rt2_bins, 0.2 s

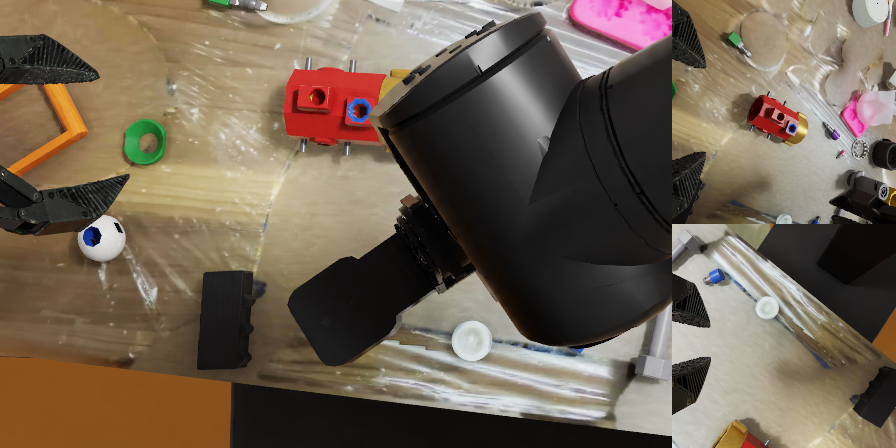R 199 -117 102, -5 14 -99, 82 57 4, 29. L 280 150 151, 19 -54 -82, -94 -34 0, 77. Camera 146 -210 901, 8 25 -96, 2 -97 -25

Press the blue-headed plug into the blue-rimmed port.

0 114 117 123 119 126 153 176 128 128 128 128 128 128 47
